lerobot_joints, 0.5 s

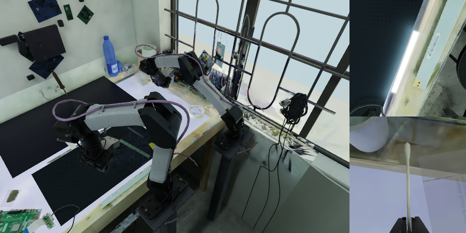R joints 5 152 131 -68 34 84, 515 -272 36, 7 -56 -83, -99 -17 3, 3. L joints 34 81 64 -73 0 104, 189 351 157, -1 0 -100, -94 -34 1, 39. Camera -330 493 856, 52 -51 -69, -70 -72 0
{"right_j1.pos": 4.6, "right_j2.pos": 151.7, "right_j3.pos": 131.3, "right_j4.pos": -68.1, "right_j5.pos": 34.5, "right_j6.pos": 84.4, "right_grip.pos": 3, "left_j1.pos": 34.1, "left_j2.pos": 81.4, "left_j3.pos": 64.3, "left_j4.pos": -73.4, "left_j5.pos": -0.3, "left_j6.pos": 104.2, "left_grip.pos": 44}

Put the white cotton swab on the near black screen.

{"right_j1.pos": 13.2, "right_j2.pos": 140.2, "right_j3.pos": 117.3, "right_j4.pos": -66.5, "right_j5.pos": 34.6, "right_j6.pos": 87.2, "right_grip.pos": 0, "left_j1.pos": 34.1, "left_j2.pos": 81.4, "left_j3.pos": 64.3, "left_j4.pos": -73.4, "left_j5.pos": -0.3, "left_j6.pos": 104.2, "left_grip.pos": 44}
